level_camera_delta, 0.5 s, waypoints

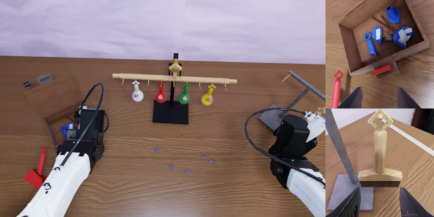R 453 675 300, 71 39 58, 64 -2 -77, 38. L -252 719 277, -46 77 44, 88 46 13, 37. Camera 849, 2 88 47, 100 -2 0

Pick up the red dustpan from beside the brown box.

R500501500500500500501 L427519453457481524501
